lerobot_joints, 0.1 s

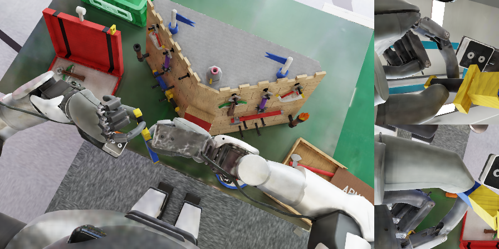R joints -65 -17 80 -110 -55 -3 32, 260 85 361, -77 62 -15, 59 61 -53, 18, tips 97 101 120, 79 145 118, 44 105 59, 26 112 67, 5 111 69. L joints -32 43 -37 -123 -80 36 -21, 284 106 416, 67 -74 -6, 63 61 -48, 10, tips 46 -115 133, 37 -144 128, 12 -108 69, -7 -113 76, -29 -111 74. Camera 183 -33 974, 22 9 -97, 36 -93 0
{"right_j1.pos": -65.2, "right_j2.pos": -17.1, "right_j3.pos": 80.1, "right_j4.pos": -110.4, "right_j5.pos": -54.8, "right_j6.pos": -2.7, "right_j7.pos": 32.1, "right_grip.pos": 19, "right_thumb_x.pos": 96.9, "right_thumb_y.pos": 101.5, "right_thumb_z.pos": 120.3, "right_index_x.pos": 79.1, "right_index_y.pos": 145.0, "right_index_z.pos": 117.9, "right_middle_x.pos": 44.2, "right_middle_y.pos": 104.8, "right_middle_z.pos": 59.5, "right_ring_x.pos": 25.9, "right_ring_y.pos": 111.9, "right_ring_z.pos": 67.1, "right_little_x.pos": 4.9, "right_little_y.pos": 111.4, "right_little_z.pos": 69.4, "left_j1.pos": -32.3, "left_j2.pos": 42.7, "left_j3.pos": -37.2, "left_j4.pos": -122.6, "left_j5.pos": -80.5, "left_j6.pos": 35.9, "left_j7.pos": -21.0, "left_grip.pos": 11, "left_thumb_x.pos": 45.7, "left_thumb_y.pos": -115.0, "left_thumb_z.pos": 132.8, "left_index_x.pos": 37.1, "left_index_y.pos": -143.8, "left_index_z.pos": 127.6, "left_middle_x.pos": 11.9, "left_middle_y.pos": -107.9, "left_middle_z.pos": 69.2, "left_ring_x.pos": -7.1, "left_ring_y.pos": -113.0, "left_ring_z.pos": 75.6, "left_little_x.pos": -28.9, "left_little_y.pos": -110.5, "left_little_z.pos": 74.2}

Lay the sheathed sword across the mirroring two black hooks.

{"right_j1.pos": -65.4, "right_j2.pos": -17.0, "right_j3.pos": 79.8, "right_j4.pos": -110.5, "right_j5.pos": -54.8, "right_j6.pos": -2.8, "right_j7.pos": 32.3, "right_grip.pos": 0, "right_thumb_x.pos": 96.9, "right_thumb_y.pos": 101.2, "right_thumb_z.pos": 120.4, "right_index_x.pos": 79.1, "right_index_y.pos": 145.3, "right_index_z.pos": 117.9, "right_middle_x.pos": 44.2, "right_middle_y.pos": 104.8, "right_middle_z.pos": 59.4, "right_ring_x.pos": 25.9, "right_ring_y.pos": 111.9, "right_ring_z.pos": 67.1, "right_little_x.pos": 4.9, "right_little_y.pos": 111.4, "right_little_z.pos": 69.4, "left_j1.pos": -30.6, "left_j2.pos": 41.7, "left_j3.pos": -37.1, "left_j4.pos": -122.7, "left_j5.pos": -83.3, "left_j6.pos": 36.5, "left_j7.pos": -19.6, "left_grip.pos": 0, "left_thumb_x.pos": 45.7, "left_thumb_y.pos": -115.1, "left_thumb_z.pos": 132.8, "left_index_x.pos": 37.1, "left_index_y.pos": -143.2, "left_index_z.pos": 127.4, "left_middle_x.pos": 11.9, "left_middle_y.pos": -107.9, "left_middle_z.pos": 69.2, "left_ring_x.pos": -7.1, "left_ring_y.pos": -113.0, "left_ring_z.pos": 75.6, "left_little_x.pos": -28.9, "left_little_y.pos": -110.6, "left_little_z.pos": 74.2}
